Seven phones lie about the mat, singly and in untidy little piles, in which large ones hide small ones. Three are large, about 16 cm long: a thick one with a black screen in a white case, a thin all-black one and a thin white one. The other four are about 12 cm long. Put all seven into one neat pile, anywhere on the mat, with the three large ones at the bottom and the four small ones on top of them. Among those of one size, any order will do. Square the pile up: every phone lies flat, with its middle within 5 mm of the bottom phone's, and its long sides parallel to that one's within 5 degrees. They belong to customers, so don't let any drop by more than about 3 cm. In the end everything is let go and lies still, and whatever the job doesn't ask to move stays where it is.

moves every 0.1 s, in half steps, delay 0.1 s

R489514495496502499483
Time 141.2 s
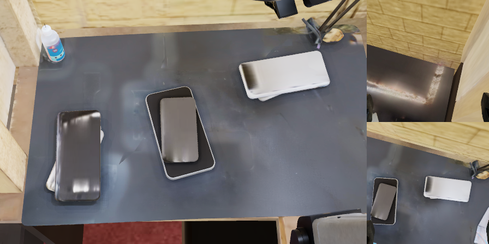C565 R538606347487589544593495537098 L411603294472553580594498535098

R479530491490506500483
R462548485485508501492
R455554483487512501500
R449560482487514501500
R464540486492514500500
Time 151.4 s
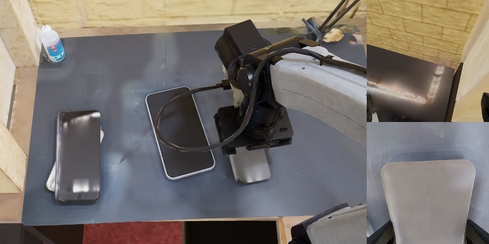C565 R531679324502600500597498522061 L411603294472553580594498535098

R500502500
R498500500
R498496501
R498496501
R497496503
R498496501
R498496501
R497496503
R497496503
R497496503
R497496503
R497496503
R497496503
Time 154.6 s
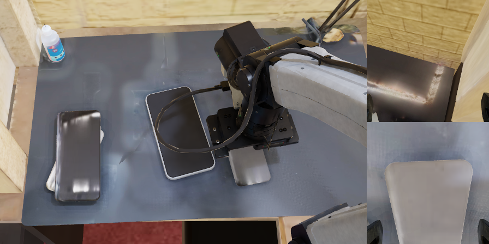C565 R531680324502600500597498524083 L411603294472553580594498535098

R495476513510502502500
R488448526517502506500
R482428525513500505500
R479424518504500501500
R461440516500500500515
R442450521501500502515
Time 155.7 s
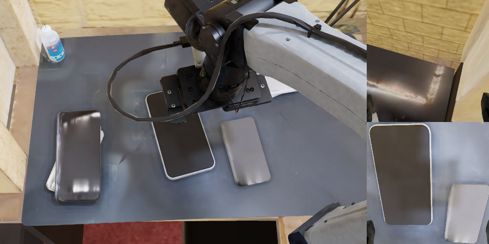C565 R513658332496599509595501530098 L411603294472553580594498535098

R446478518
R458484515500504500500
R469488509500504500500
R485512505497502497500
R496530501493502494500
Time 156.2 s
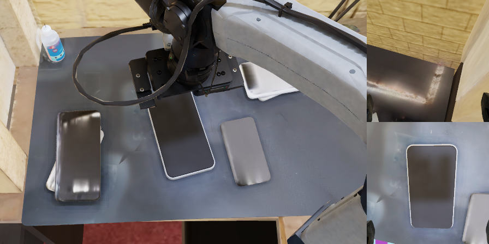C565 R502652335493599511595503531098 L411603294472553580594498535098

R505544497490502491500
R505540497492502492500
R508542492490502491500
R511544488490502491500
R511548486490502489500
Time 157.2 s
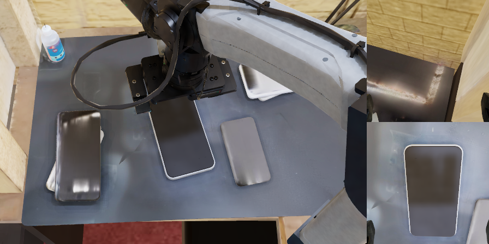C565 R502659335495600508595502531098 L411603294472553580594498535098

R511532488492502492500
R511528488492502492500
R511528488492502492500
R511528490492500492500
R511528488492500492500
R511526490492502492500
R511526490494502492500
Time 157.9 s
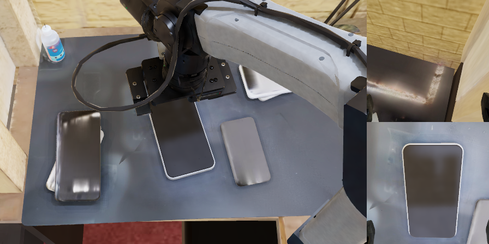C565 R502660335496600508595502531098 L411603294472553580594498535098

R511526490494502492500
R511526488494502492500
R511526488494500492500
R511526488494500492500
R511526488494502492500
R511526490494502492500
R512526491494502492500
R512526491494502492500
R512526491494502492500
R512526491494502492500
R512526491494502492500
R510522492493500494500
R505514495495500497500
R503506497
R502504499
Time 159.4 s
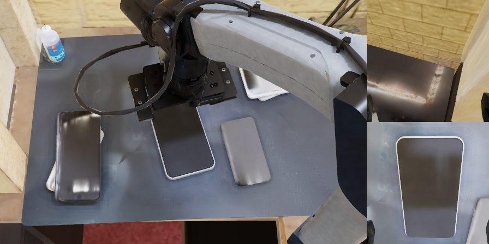C565 R503663334498600505595500531098 L411603294472553580594498535098

R504504499
R504504499
R491498496498504500495
R479492493498504500495
R452484487496506501500
R427470487497508503500
R428466493501510506500
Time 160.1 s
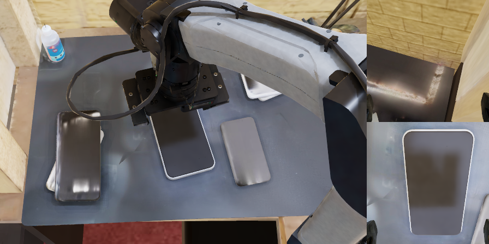C565 R499663331500600503595499532094 L411603294472553580594498535098

R424464491500512508500
R423464488498514508500
R421466488498514508500
R419466485498514508500
R417464485497514505500
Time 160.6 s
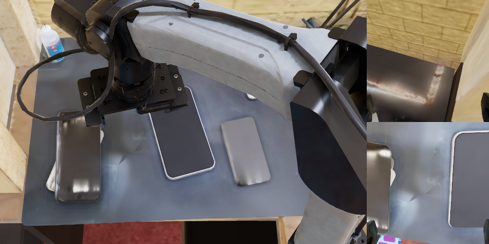C565 R484658328497600502596502528094 L411603294472553580594498535098

R421466486497514505500
R419466485496514507500
R419466485496514507500
R427468487498512508500
R441474488498512508500
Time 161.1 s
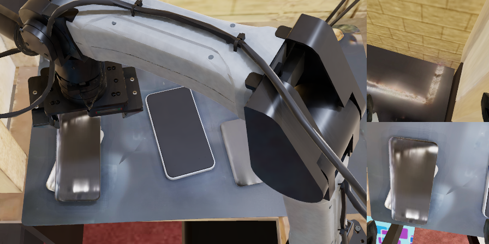C565 R469653325495600500597504524094 L411603294472553580594498535098

R455476492497514505500
R470500497495514503500
R480520499496512499500
R490532498495510497500
R492524498497508497500
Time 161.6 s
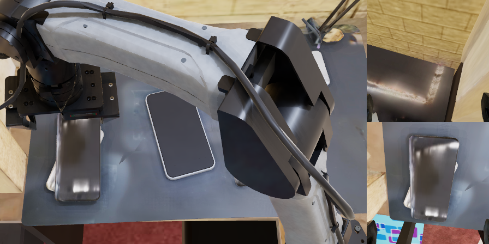C565 R463653323495600498598506517094 L411603294472553580594498535098

R499524496497506497500
R501526494497506495500
R501528494495504495500
R501528494495504495500
R501528496497504495500
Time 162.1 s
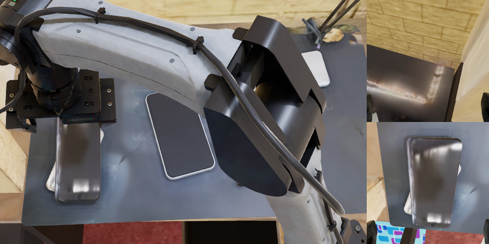C565 R462657323496600497599505514094 L411603294472553580594498535098

R503526497497504495500
R503524497497504495500
R503520497497504495500
R503514497
R501510496
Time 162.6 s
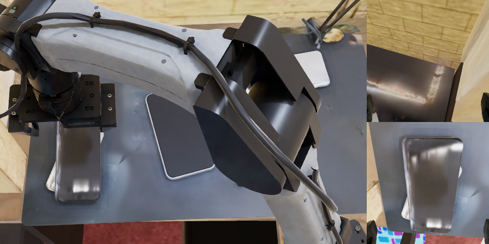C565 R463660323497600496599503513094 L411603294472553580594498535098

R501510496
R501510496
R501510496
R501510496
R501510496
R501508496
R500504498
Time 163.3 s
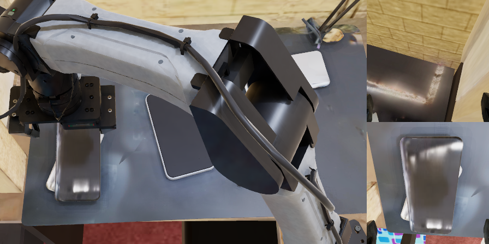C565 R463661323498600496599502512094 L411603294472553580594498535098

hold
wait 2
R499524494499500498500
R498544489497500495500
R501554486496500493500
R503538488497500495500
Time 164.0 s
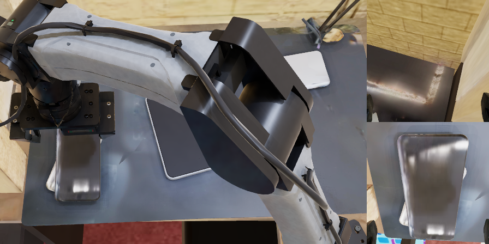C565 R462666322499600495599501512094 L411603294472553580594498535098

R503528495499502498500
R500522498499502498500
R500524498
R500524498
R501518496
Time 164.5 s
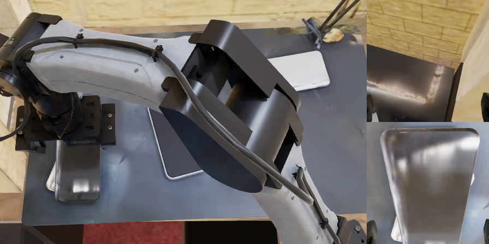C565 R463673321502600494599499511094 L411603294472553580594498535098

R500516498499500498500
R500516498
R502518500
R500514500
R502508500
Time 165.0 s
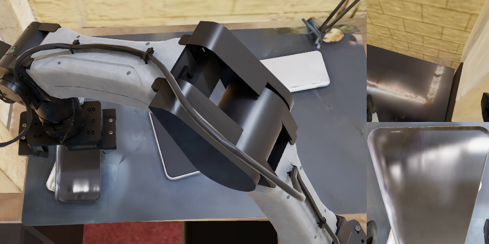C565 R463676321503600493599498511094 L411603294472553580594498535098

hold
hold
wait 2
R500500500500500498495
R500500500500500498495
R500500500500500500490
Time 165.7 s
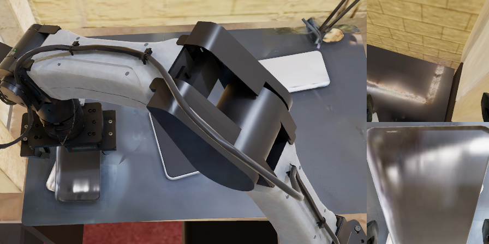C565 R463677320503600493599497511090 L411603294472553580594498535098

R498496501500500500490
R500496500500500500490
R498496501500500500490
R500496502500500500490
R498496501500500500490
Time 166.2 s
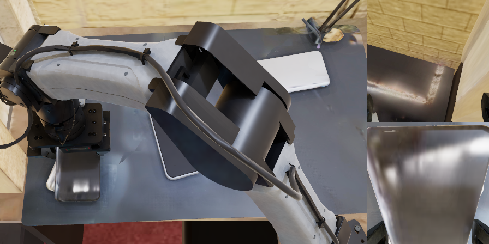C565 R463678320504600493599497511072 L411603294472553580594498535098

R498496501500500500490
R498496501500500500495
R498496501500500500495
R488452507506500510495
R479408512510500519505
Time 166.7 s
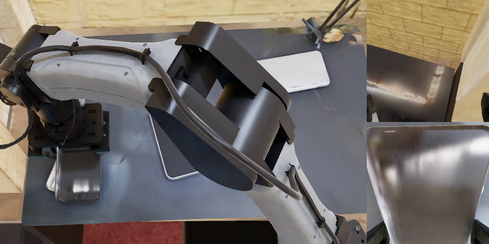C565 R463678320504600493599497511071 L411603294472553580594498535098

R491380514509498514500
R498356518509496514500
R517376533512494519500
R539414542512490519500
R542444539509492514500
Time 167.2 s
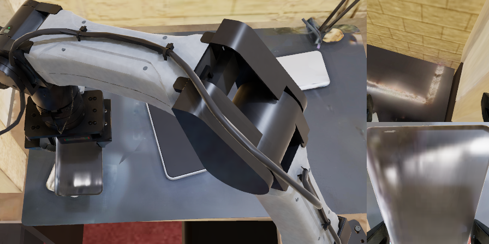C565 R466665320504600492599497513071 L411603294472553580594498535098

R561466537508492508500
R568474534508490508500
R576470536510490509500
R576468542512490511500
R578474543512488509500
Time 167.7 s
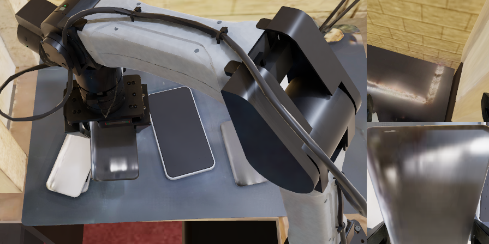C565 R479665325503600492599498515071 L411603294472553580594498535098

R579480541511488507500
R580484543511488507500
R580484543513486507500
R573482538513486507500
R560486532513486505500
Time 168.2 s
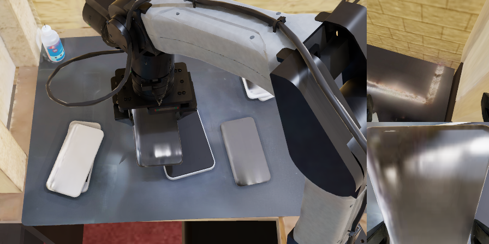C565 R495667331502600493598500519071 L411603294472553580594498535098

R547492529513484505500
R531506517510484502500
R519514506504484501500
R510510502502486500500
R506512501502488499500
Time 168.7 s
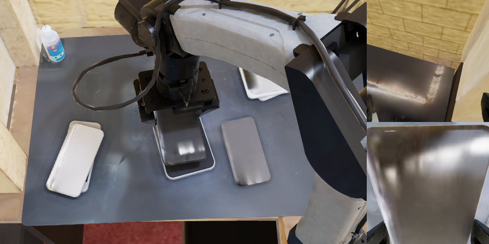C565 R502671333502600495596500526071 L411603294472553580594498535098

R504516499500490498500
R505518497499492498500
R506514499500494498500
R504510501500494498500
R504506501
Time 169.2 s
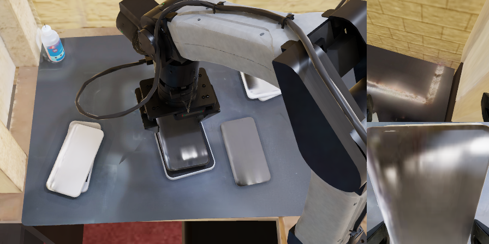C565 R502675332503600493596499530071 L411603294472553580594498535098

R504506501
R504504501
R504504501
R503502503502496499500
hold
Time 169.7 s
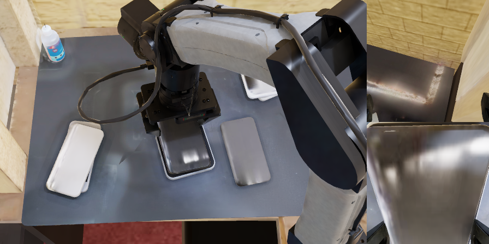C565 R503678332504600492595499530071 L411603294472553580594498535098

R501496504
R501494504
R501494504
R501494504
R501494504
R501494504
R501494504
R499494504
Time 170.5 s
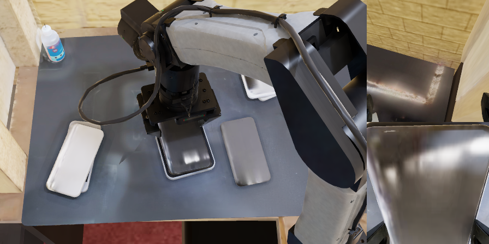C565 R503678332505600492595498531071 L411603294472553580594498535098

R499494504
R497494503
R497494503
R498494501
R498494501
R498494501
R497494503
R497494503
R497494503
R497494503
R497494503
R497494503
R497494503
R497494503
R497494503
R497496503
R497496503501502502524
R497496503501502502524
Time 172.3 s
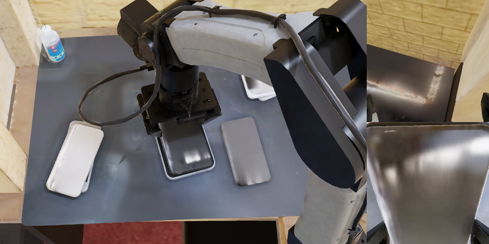C565 R503678332505600492595497532076 L411603294472553580594498535098

R498496501500502502513
R500496502
R498496501
R497496503
R489462514508502508500
R480428524517502514500
R490412524514490511500
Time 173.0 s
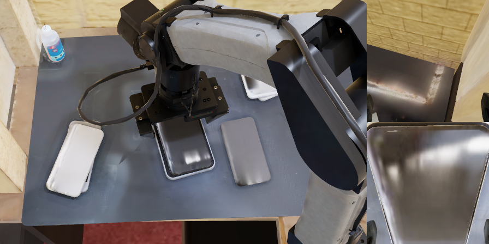C565 R503676332504600494595498532094 L411603294472553580594498535098

R503418521505480503500
R529450523501466496500
R546472533505456497500
R566480544507450497500
R577478549507444497500
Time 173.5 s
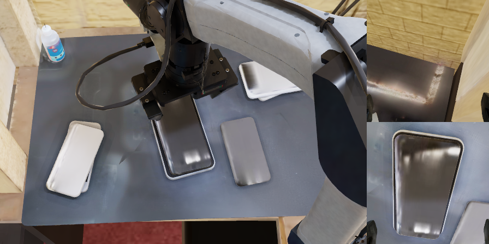C565 R505663336502600498588499547094 L411603294472553580594498535098

R558486534505456497500
R558486534503454495500
R564484535503450495500
R556486534505462497500
R559482536506458499500
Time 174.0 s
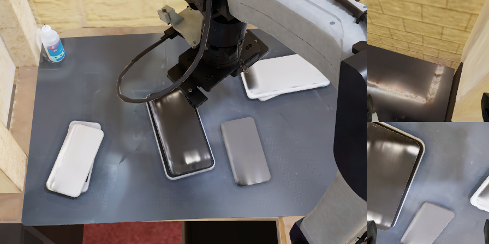C565 R517661342505600502572496569094 L411603294472553580594498535098

R563480539506452499500
R552484533504462499500
R555482535505456497500
R561480539505452497500
R552482533504462499500
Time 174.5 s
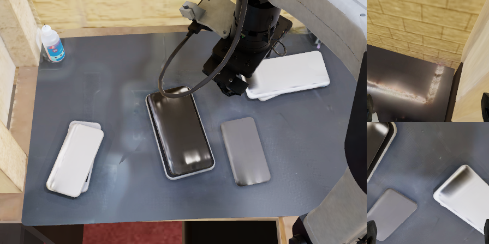C565 R528658347505600506553492584094 L411603294472553580594498535098

R556484534504458499500
R561484537502452499500
R552484533502462499500
R554486533502456499500
R558492532500452498500
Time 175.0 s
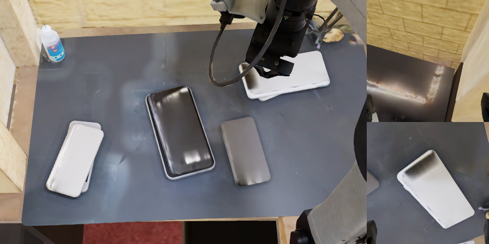C565 R539654353505599511531488594094 L411603294472553580594498535098

R547496525499462498500
R532502520498458500500
R523506516496452499500
R514526509494452501500
R501540506489454502500
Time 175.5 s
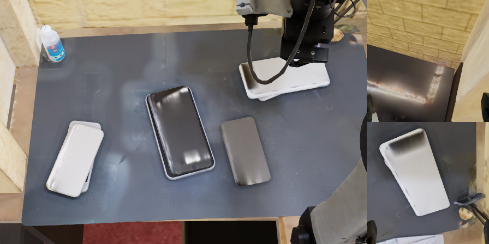C565 R547651356505599515505485599094 L411603294472553580594498535098

R492552500486462505500
R494550492486474505500
R494550488486480505500
R495550486485484505500
R495550486485486505500
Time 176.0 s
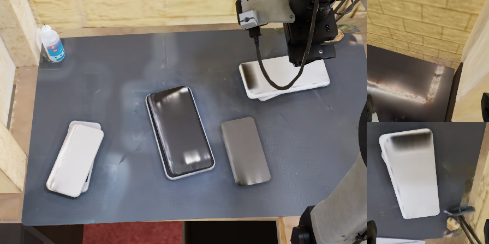C565 R547655357503599515485486598094 L411603294472553580594498535098

R495552485485488505500
R495550485485490505500
R493550484484490507500
R493546484486492507500
R495540485486494505500
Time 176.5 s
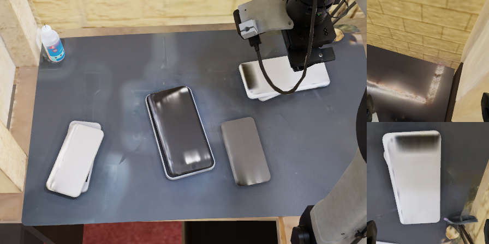C565 R547658356503599512477489597094 L411603294472553580594498535098

R495536485488496506500
R497534487488498506500
R497532487488500506500
R497532487488500506500
R497532487488502506500
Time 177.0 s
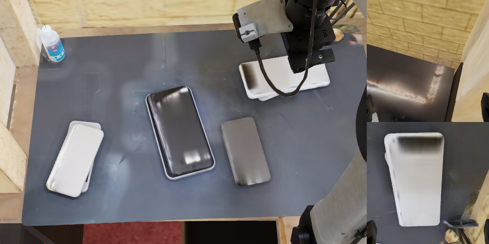C565 R547659356502599512475489596094 L411603294472553580594498535098

R497532487488502506500
R497532487488502506500
R497532487488502506500
R497532487488502506500
R499526487491502504500
R499514494495502503500
R502504499
R502502500
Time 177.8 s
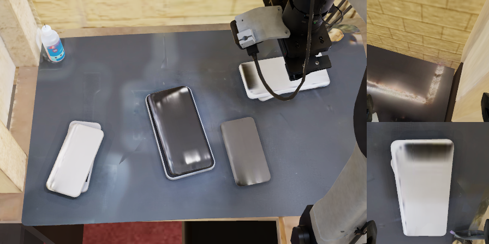C565 R546663354500600507475493596094 L411603294472553580594498535098

R504502501
R504502499
R504502499
R504502499
R504502499
R504502499
R504502501
R502502500
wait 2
R508528500496500499500
R512548501
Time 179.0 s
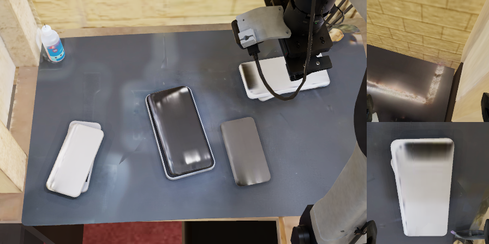C565 R546663355500600507475493597094 L411603294472553580594498535098

R515558495492500500500
R510538492492498500500
R507528497494498501500
R502526500
R502528499
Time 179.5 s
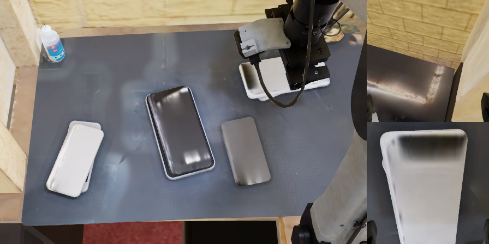C565 R549672355500600504477496597094 L411603294472553580594498535098

R501526494496498499500
R501520496
R500518498
R500516498496498499500
R501518496
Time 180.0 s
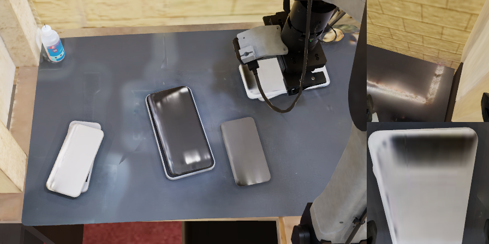C565 R549677354500600503477497597094 L411603294472553580594498535098

R500516498
R500510498
R500504498
hold
hold
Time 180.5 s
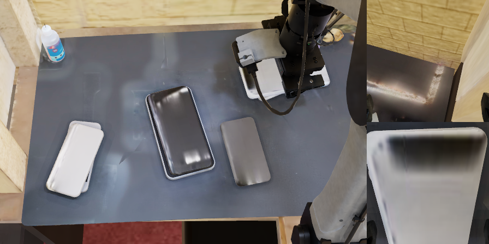C565 R549679354500600501477499597094 L411603294472553580594498535098

R500502498498498500495
R500502498498498500495
R502500500498498500490
R502498500500498500490
R501498502500498500490
R501498502500498500490
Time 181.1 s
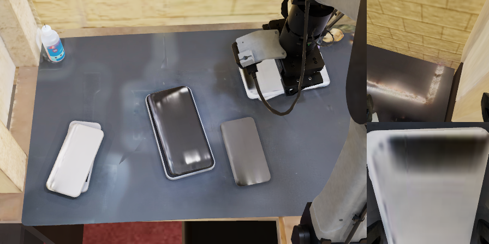C565 R549679354500600501476499597080 L411603294472553580594498535098

R500498500500498500490
R500498502500500500490
R500498500500500500490
R500498500500500500495
R500498500500500500495
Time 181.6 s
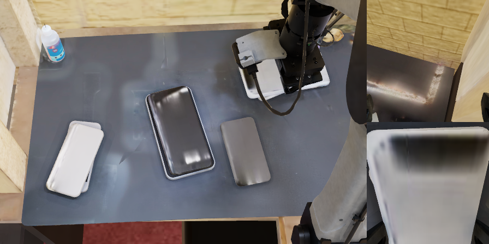C565 R549679354500600501476499597073 L411603294472553580594498535098

R494460509510500500495
R488422518520500501505
R482396516516508500500
R479378512512518501500
R463402516512532503500
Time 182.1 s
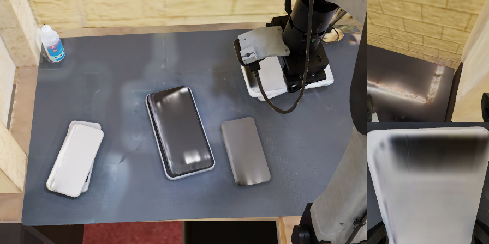C565 R549673352500600499478501598073 L411603294472553580594498535098

R448428512516544504500
R431446498513550505500
R423450486513556505500
R419454479511558505500
R421460469509560506500
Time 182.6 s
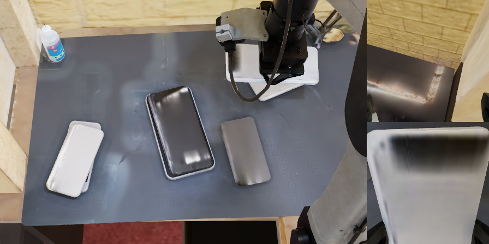C565 R538665352499600502502498600073 L411603294472553580594498535098

R422468465504562507500
R424472464504564507500
R422476463504564507500
R422478463506564508500
R422478463506564508500
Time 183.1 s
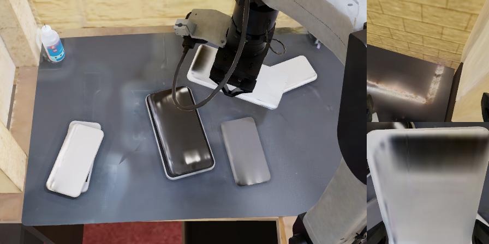C565 R523664345499600502535499594073 L411603294472553580594498535098

R423478468506564508500
R421478469508564510500
R421478469508564510500
R423478468506564510500
R427478471506564510500
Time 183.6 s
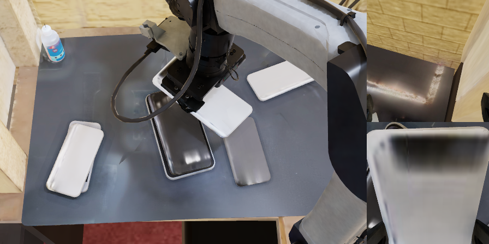C565 R508665339499600502564499576073 L411603294472553580594498535098

R441484478506564510500
R454492487506564510500
R478510489503560503500
R495524486499552498500
R503528486497542495500
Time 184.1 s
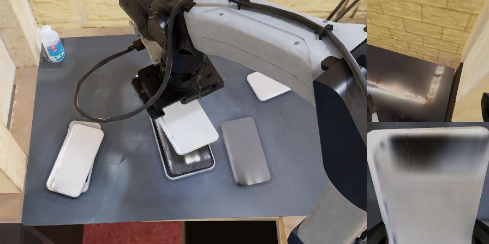C565 R501666336497600503587501549073 L411603294472553580594498535098

R502528490499532494500
R500522492499522494500
R499516494501516496500
R499512496503510497500
R501510496503504497500
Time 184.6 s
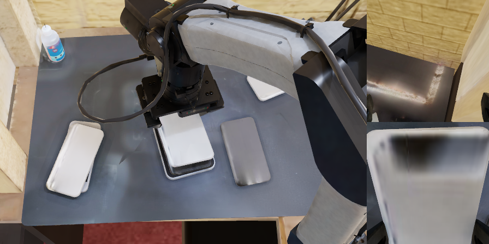C565 R503673334500600499594500533073 L411603294472553580594498535098

R499508498
R499508498503500497500
R498506500
R498504500
R496502499503500497500
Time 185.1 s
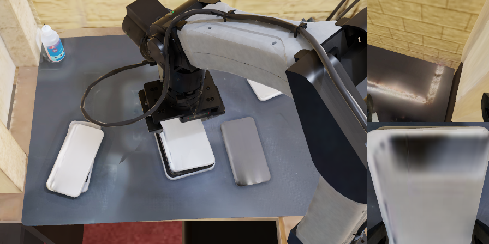C565 R503675333501600498595500531073 L411603294472553580594498535098

R496500501
R496498501
R495496503
R495494503
R495494503
R495496503
R495494503
R495494503
R495496503
R495496503
R495496503
R495494503
R495494503
R495496503
R495496503
R495496503
R495496503
R495494503
